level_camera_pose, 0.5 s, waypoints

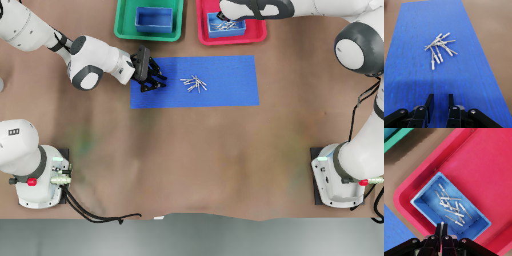R 120 1151 686, -1 100 -1, 63 1 78, 5. L -126 1240 471, 69 72 -7, -11 0 -99, 24. Camera 1257, -1 97 23, 100 1 0
R530788421499600499563501578005 L468810368569572493489500401024

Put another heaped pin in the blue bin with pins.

R533797427500600500535500594000 L468810368569572492489500401024
